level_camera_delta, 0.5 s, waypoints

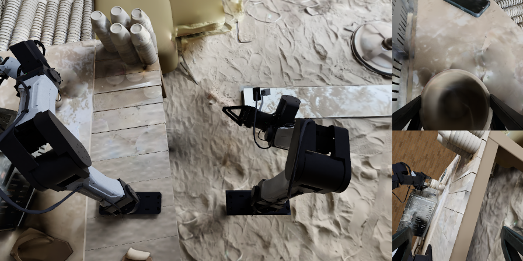R 114 718 303, -90 14 40, 30 88 37, 95. L -519 669 358, -69 69 22, 32 2 95, 68. Camera 1294, 0 95 30, 100 0 0

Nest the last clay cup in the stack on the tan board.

R500500500499501500499 L504510500501502497526
